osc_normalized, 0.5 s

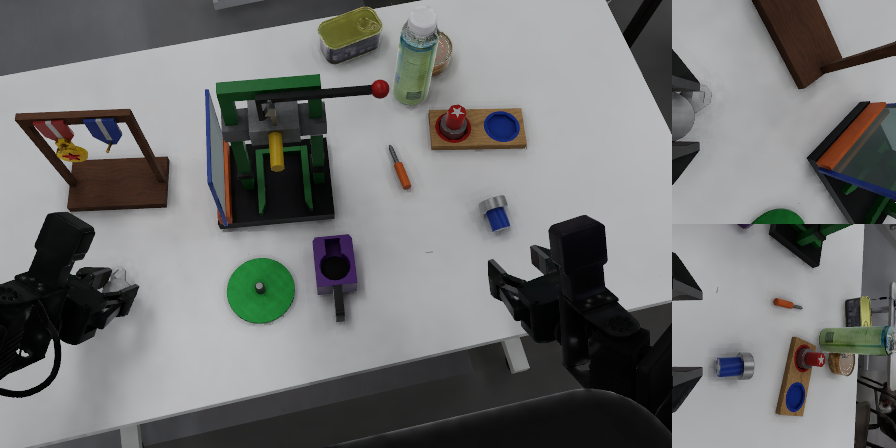R 376 -236 117, 75 13 -65, 17 -98 0, 52. L 451 282 50, 45 -37 -81, -64 -77 -1, 39. Camera 136 32 900, 39 -6 -92, -16 -99 0

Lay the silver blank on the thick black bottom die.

[0.000, 0.000, 0.000, 0.000, 0.000, 0.000, 0.02, -0.012, -0.390, 0.030, -0.031, -0.025, -0.001, 1.00]
